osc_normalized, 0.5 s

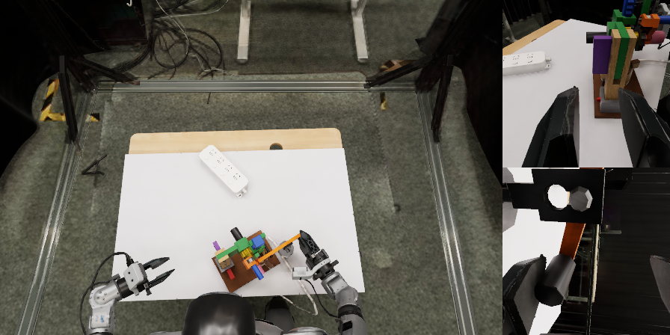R 274 -191 135, 86 49 -11, 10 6 99, 79. L 193 184 218, 47 -85 -25, -88 -48 0, 29. Camera 65 -42 1196, 38 0 -92, -3 -100 -1

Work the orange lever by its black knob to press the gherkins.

[0.006, -0.036, 0.325, 0.000, 0.000, 0.000, -1.00, 0.000, 0.000, 0.000, 0.000, 0.000, 0.000, 0.29]
